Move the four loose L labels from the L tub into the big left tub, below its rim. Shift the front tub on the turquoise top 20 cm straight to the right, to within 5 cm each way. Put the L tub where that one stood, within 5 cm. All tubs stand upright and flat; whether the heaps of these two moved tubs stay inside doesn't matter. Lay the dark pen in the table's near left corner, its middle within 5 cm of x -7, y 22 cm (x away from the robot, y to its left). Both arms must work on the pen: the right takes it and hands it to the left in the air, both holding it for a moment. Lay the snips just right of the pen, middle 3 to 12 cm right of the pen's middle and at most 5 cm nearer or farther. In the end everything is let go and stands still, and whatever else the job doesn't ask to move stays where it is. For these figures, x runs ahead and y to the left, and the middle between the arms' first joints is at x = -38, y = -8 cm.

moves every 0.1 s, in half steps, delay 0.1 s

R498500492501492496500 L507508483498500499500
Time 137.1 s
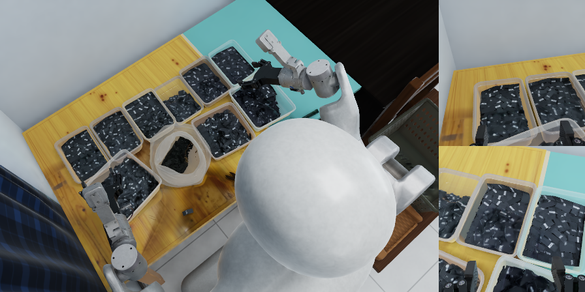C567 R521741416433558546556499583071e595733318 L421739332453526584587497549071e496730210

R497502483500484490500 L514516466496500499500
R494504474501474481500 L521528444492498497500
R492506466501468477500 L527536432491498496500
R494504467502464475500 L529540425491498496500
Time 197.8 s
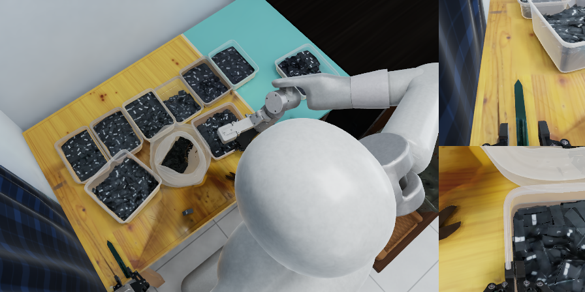C567 R513775368454587483449490585002e616683368 L438768274446541573580500559029e521696181

hold
hold
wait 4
R518496505
R535492509
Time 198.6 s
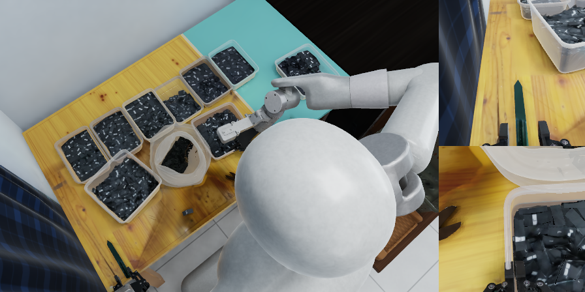C567 R513775368454587483449490585002e616683368 L438767274446541573580500559029e521695180

R556486521
R563480528
R570484550
R568488563
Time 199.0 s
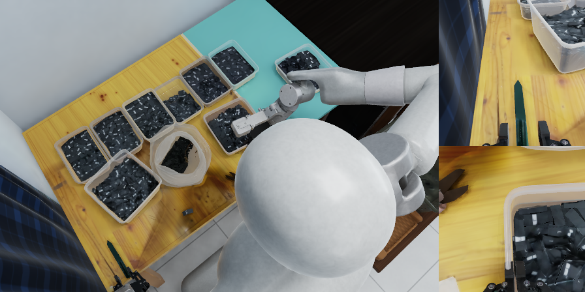C567 R524773373455587482449491585002e622677365 L438767274446541573580500559029e521695180

R566494577
R561496578
R554498573
R550502568
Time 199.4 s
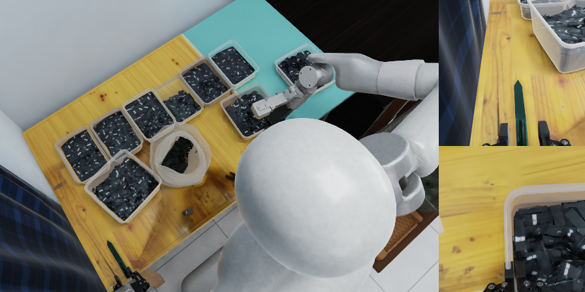C567 R538772386455587482449491585002e626672363 L438767274446541573580500559029e521695180

R537508549
R523514533
R509512511
R503510499
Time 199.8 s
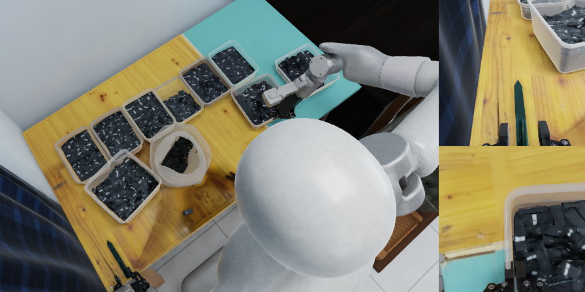C567 R545775396455588483449490586002e626673363 L438767274446541573580500559029e521695180

R498504496500498500531
R499502497500498500531
R499500497499498502523
R499500497499500502506
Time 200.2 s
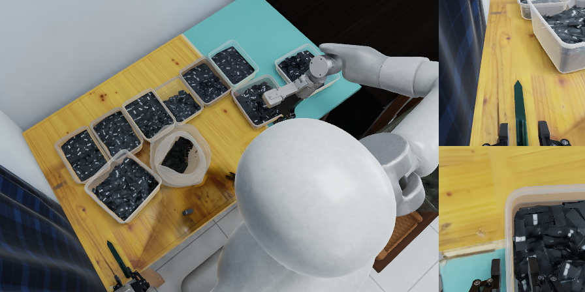C567 R545775396454587483449490585031e626673363 L438767274446541573580500559029e521695180

hold
hold
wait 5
R500476500
R498454499
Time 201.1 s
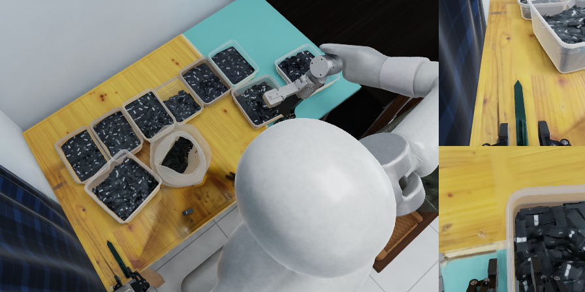C567 R545775395454587482449491585031e626672363 L438767274446541573580500559029e521695180

R480440479501520496517
R464440454500540493517
R456460426497548493511
R453482417495554489500
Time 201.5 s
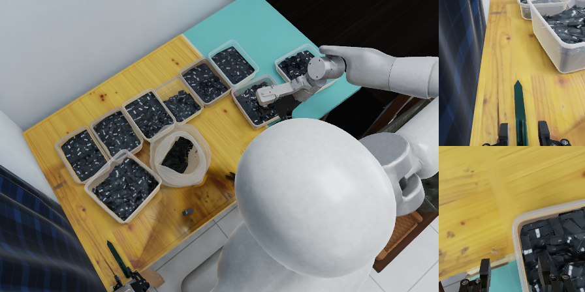C567 R539764387455589494474494596048e630667360 L438767274446541573580500559029e521695180

R451494408493556488500
R446494405494554491500
R444494404494554491500
R442496400493556488500
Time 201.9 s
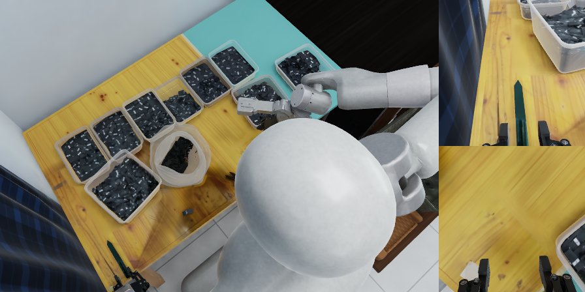C567 R531763373461592506511498599048e628670361 L438767274446541573580500559029e521695180

R441510387493550488500e426612534
R439524369493544488500e405638525
R449534376491528492500e414624512
R461536391492512494500e431598501
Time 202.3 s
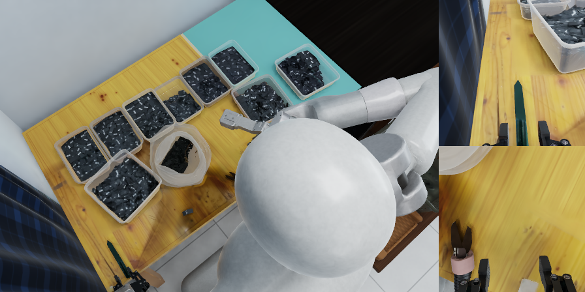C567 R521766358470594516540497592048e618684366 L438767274446541573580500559029e521695180

R475518437494498501500
R491504484
hold
hold
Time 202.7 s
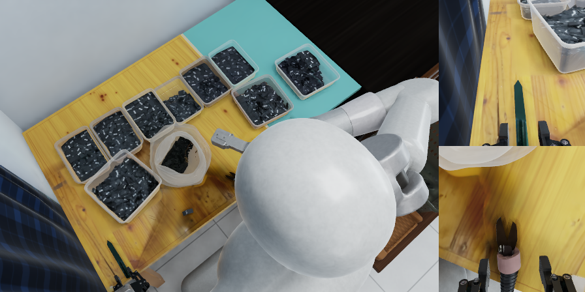C567 R517769347471595514542500591048e611695365 L438767274446541573580500559029e521695180

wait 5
R502516497
R503530492500498500500
R507544486
R509550487
R511546488
